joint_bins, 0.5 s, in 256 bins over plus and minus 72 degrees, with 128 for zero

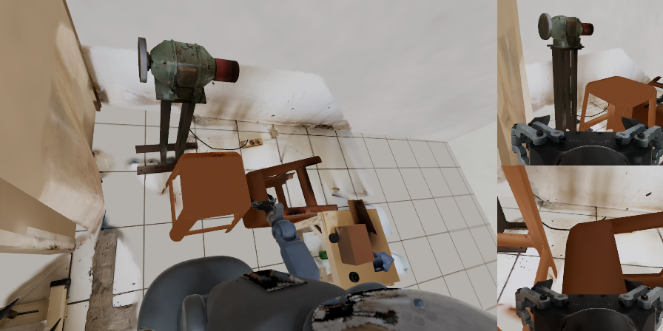R joints -74 72 25 80 14 -15 0, 452 -302 284, 74 1 -67, 7 -100 6, 102. L joints 138 -59 -80 -90 -62 -32 77, 116 466 630, 80 -55 -26, -57 -82 0, 103. Camera 161 212 1398, 36 -37 -86, -15 -93 34

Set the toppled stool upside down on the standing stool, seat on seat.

129 128 127 126 128 129 128 95 128 128 128 128 128 128 128 255
